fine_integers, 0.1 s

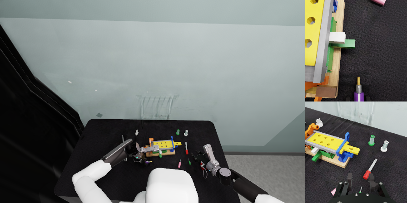R 427 -237 178, 75 46 -47, 52 -85 0, 33. L 411 114 27, 8 -34 -94, -98 -22 -1, 33. Camera -79 65 1197, 70 2 -71, 5 -100 3
42658,-23699,17828,-23821,-6690,-14331,3297,41071,11399,2700,22602,-18110,4150,3272

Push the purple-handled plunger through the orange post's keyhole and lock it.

42686,-23695,17856,-23830,-6697,-14319,3312,40952,11104,2266,22592,-18114,4141,0
